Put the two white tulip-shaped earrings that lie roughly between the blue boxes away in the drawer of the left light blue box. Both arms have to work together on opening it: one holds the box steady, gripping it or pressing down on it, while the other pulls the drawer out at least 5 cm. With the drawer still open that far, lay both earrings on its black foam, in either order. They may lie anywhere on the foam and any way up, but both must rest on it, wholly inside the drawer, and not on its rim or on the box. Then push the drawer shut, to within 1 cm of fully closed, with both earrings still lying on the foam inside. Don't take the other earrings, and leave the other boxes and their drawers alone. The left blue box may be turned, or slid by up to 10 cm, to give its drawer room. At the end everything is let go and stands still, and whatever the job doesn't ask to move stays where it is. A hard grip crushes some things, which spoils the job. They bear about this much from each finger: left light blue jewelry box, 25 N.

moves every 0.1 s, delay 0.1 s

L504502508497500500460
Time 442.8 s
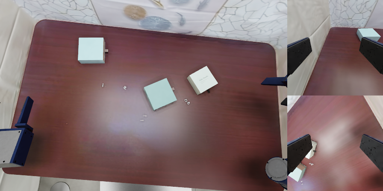C579 R606618276497596529575521438086e594604220 L409620269494539592600502506087e416603128

R499498502 L508504516494500500460
R499498502 L513504527491500500460
L516506534488500500461
R499499501 L520505543486501499477e495524591
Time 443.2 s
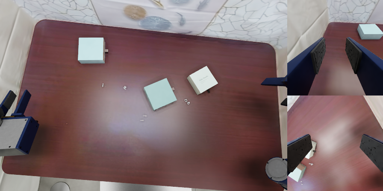C579 R606618276497596529575521438086e594604220 L412623276494550586600502506028e414610143

R499498501 L522508547484501499492e499515601
L523505551484501500500
L523505550483500500500
L524505550483500499500
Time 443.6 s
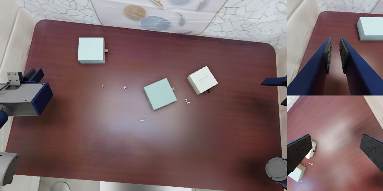C579 R606618276497596529575521438086e594604220 L420629295495570571600502505013e413614182

L524507549484501499500
L524505549484501499500
L524505548483501499500
L522503543486501499500
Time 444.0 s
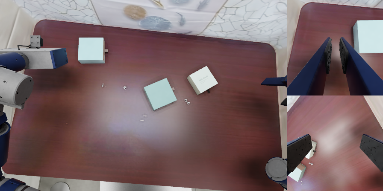C579 R606618276497596529575521438086e594604220 L429634315497587550600501504013e419603215

L519501537489501500500
L514501526491500500500
L511497518495500499500
L506497509
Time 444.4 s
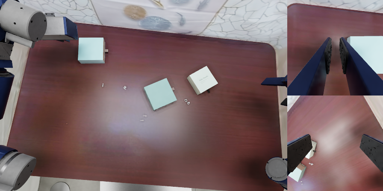C579 R606618276497596529575521438086e594604220 L434636329498594535600501504013e424586234

L503498503
L502498501
L502498501
L502499501
L502499501
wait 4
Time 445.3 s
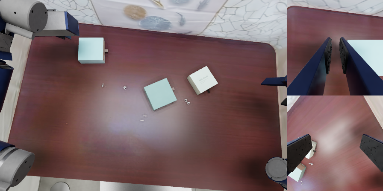C579 R606618276497596529575521438086e594604220 L435636330499594534600500504013e424583236

R491502502501497500460 L502508500
R482503504502493499460 L505516500
R471504507503488499464 L505525500
R463505510504485499477 L503531500
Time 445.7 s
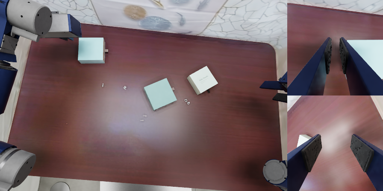C579 R601618277496595531580522444044e592605218 L436640331499594535600499504013e425584236

R454506512506481498491 L511520501499504501500
R450506513507479498500 L521506504500509500500
R447507513506478498500 L525501506500514500500
R447507513506479497500 L524500506500516500500
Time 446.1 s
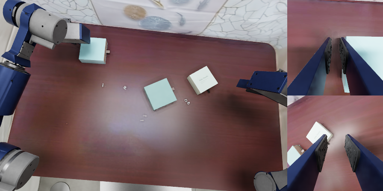C579 R581621282488592537593524471030e586606212 L442647331502594534600500494013e427584236

R447506513506479497500 L525498506500517500500
R447506514506478498500 L525499504500517500500
R447504515506478498500 L526498502500517499500
R447503516506478498500 L525499500500517499500
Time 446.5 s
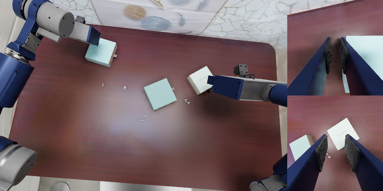C579 R559624287479589540598521505029e583606209 L452647334510594532595500469013e428579239

R448504515507478498500 L521499500500514500500
R447505514507479498500 L517499499500511500500
R448505514506479498500 L508492500500505500500
R449506513506479498500 L500485501
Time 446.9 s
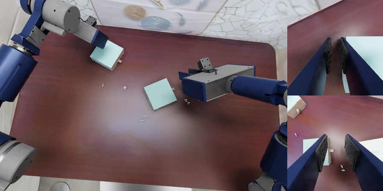C579 R536626293468586540591517538029e581604211 L460647334517594529587500451013e430575241

R448506514507479498500 L500477496
R447505513506478498500 L503472490
R447506515506479498500 L509483480
R446508518507479498500 L512496471
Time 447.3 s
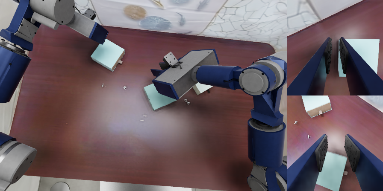C579 R513629298458583535574509567029e578599218 L463636331517594530587500451013e430576240

R450512522506482498500 L508509479
R455515525504484498500 L504514491
R465518521503488499500 L501510497
R474518515502493500500 L500507499
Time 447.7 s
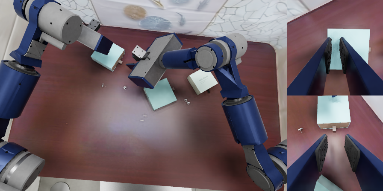C579 R493635307451582530554501584029e572590226 L466639324517594529587499451013e431583236

R487518506502497500500 L500504500
R497520499
R500515498
R500509499
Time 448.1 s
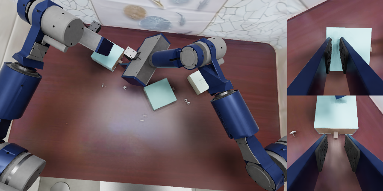C579 R488643308449581529550500587029e570587228 L466640324517594529587499451013e431584235

R500504499
hold
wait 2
R495501506 L499504500
R488501512500502500500 L499508500
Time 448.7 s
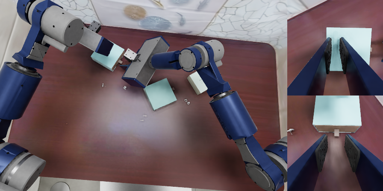C579 R488645308450581529550500587029e569587228 L466640324517594529587499451013e431584235

R490503510 L499507499
R495507504 L499504500
R498510500 L500503500
R500510498 L500503500
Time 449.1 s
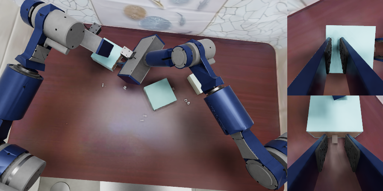C579 R484647311450581530551500586029e567582231 L466642324517594530587499451013e431584235

R500506498 L500502500
R500502499
hold
hold
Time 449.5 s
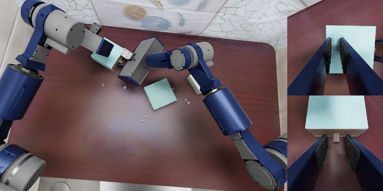C579 R484649311450581530551500586029e567583230 L466643325517594530587500451013e431584235

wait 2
L500502499
hold
R500501500500500500495
R501501500500500500495
R501501500499500500489
R500501500500500500489
R506500494500500500490
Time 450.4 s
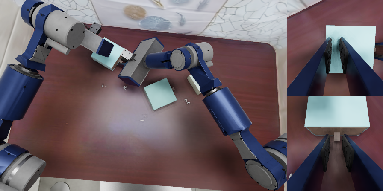C579 R484649311450581530551500586018e567583230 L466643325517594530587500451013e431584235

R512500489500500500491
R517503487500500499495
R519502486
R519501487
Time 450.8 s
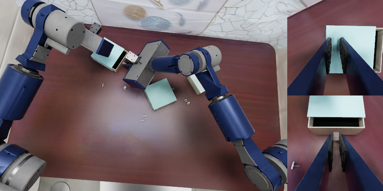C579 R490648308450581531552499586009e571590226 L466643325517594530587500451013e431584235

R519501488
R517501489
R514501490
R507502494
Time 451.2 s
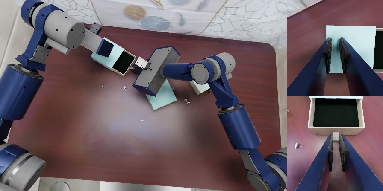C579 R497648303450581531552499586009e576596221 L466643325517594530587500451013e431584235

R502502498
hold
hold
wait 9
R500500500500500500525
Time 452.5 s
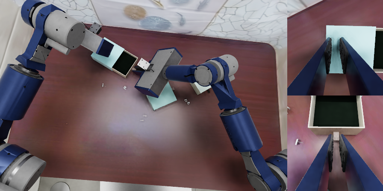C579 R498648303450581531552499586009e577597220 L466643325517594530587500451013e431584235

R500500500500500500525
R500499500500501501508
hold
hold
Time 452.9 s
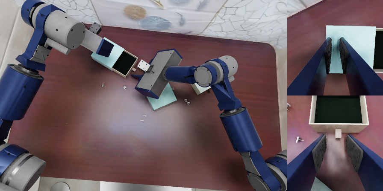C579 R499650301450582530551500586034e577598220 L466643325517594530587500451013e431584235

hold
R501490501
R503480501
R501480496499507499500
R497485490497515499500
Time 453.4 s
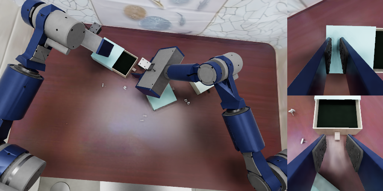C579 R499645302451582531554500584034e576597219 L466643325517594530587500451013e431584235

R493491489497520498500
R491497490496522498500
R489499490496522498500
R489500490496523498500
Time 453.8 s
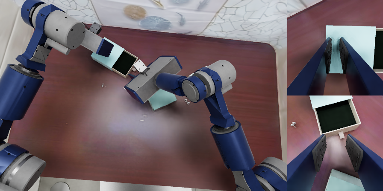C579 R497641298465585540577502564034e567596213 L466643325517594530587500451013e431584235

R489498491496523498500
R489495493496522498500
R489496492496522498500
R490498491496523498500
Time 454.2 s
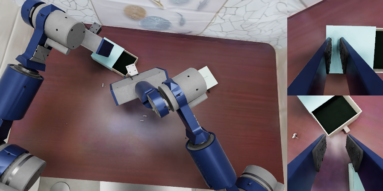C579 R493641294483588543594502533034e555589209 L466643325517594530587500451013e431584235

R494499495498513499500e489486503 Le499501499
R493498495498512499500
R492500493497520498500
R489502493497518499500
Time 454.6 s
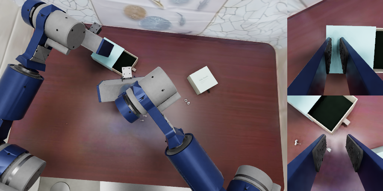C579 R491641291497591542600500507034e547580211 L466643325517594530587500451013e431584235

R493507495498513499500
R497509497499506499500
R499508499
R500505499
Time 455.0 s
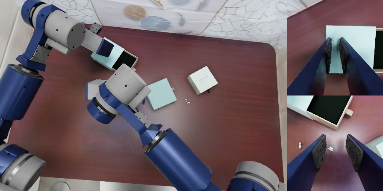C579 R488644289504592540600499491034e542568215 L466643325517594530587500451013e431584235

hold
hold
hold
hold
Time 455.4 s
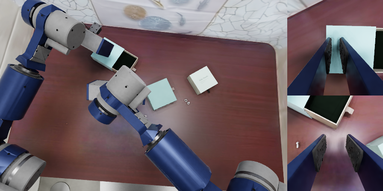C579 R488645288505592540600499492034e542569215 L466643325517594530587500451013e431584235

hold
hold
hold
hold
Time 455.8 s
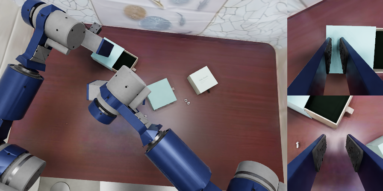C579 R488645288504592540600499492034e542569215 L466643325517594530587500451013e431584235

R493500500500492500500
R486500500501484501500
R485501500501481501500
R486499502501480501500
R486500501501480501500
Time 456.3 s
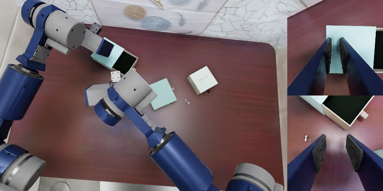C579 R483645288494591541599500515034e544574213 L466643325517594530587500451013e431584235

R486500501501480501500
R486499503501480501500
R486497505502481501500
R486498504502481501500
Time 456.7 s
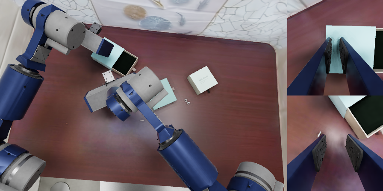C579 R476645289480590538589500545034e547577214 L466643325517594530587500451013e431584235

R486499502501480501500
R486499501501480500500
R486499502501480500500
R486499502501480501500
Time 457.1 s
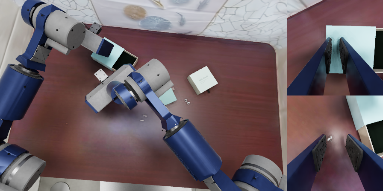C579 R470644289469590532571500570034e549576218 L466643325517594530587500451013e431584235

R486498502501480501500
R490500502501486501500
R493503502500492501500
R497503501500496500500
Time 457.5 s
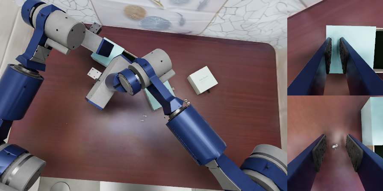C579 R465644290460589524552500586034e549572223 L466643325517594530587500451013e431584235

hold
hold
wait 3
R502507498
R503513496
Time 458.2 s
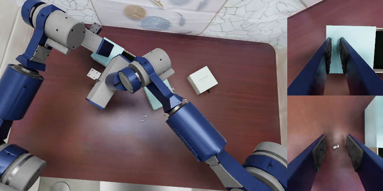C579 R464645290460589523550500587034e549570225 L466643325517594530587500451013e431584235

R502512497
R501509499
R500508500
R500507500
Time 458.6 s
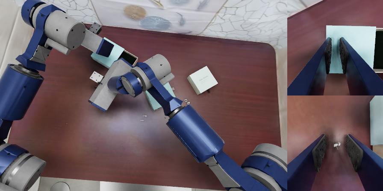C579 R465650289460589523550500587034e550572224 L466643325517594530587500451013e431584235

R500503500
hold
hold
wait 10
R500501500500500500466
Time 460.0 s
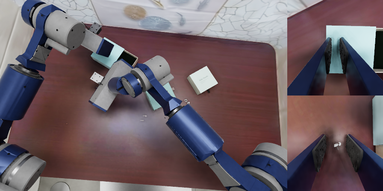C579 R465651289460589523550500587034e550572224 L466643325517594530587500451013e431584235

R500500500500501500466
R500500500500500500489
R500500500500500500491
R501500500500500500491
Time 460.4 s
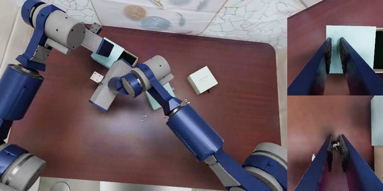C579 R465651289460589523550500587010e550572224 L466643325517594530587500451013e431584235

R500500500500500500491
hold
hold
hold
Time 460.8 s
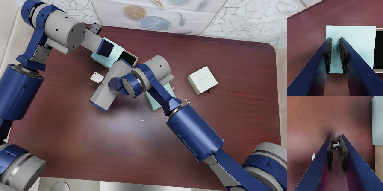C579 R465651289460589523550500587010e550572224 L466643325517594530587500451013e431584235

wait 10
R500491499
R499481498
R501468503
R505459507
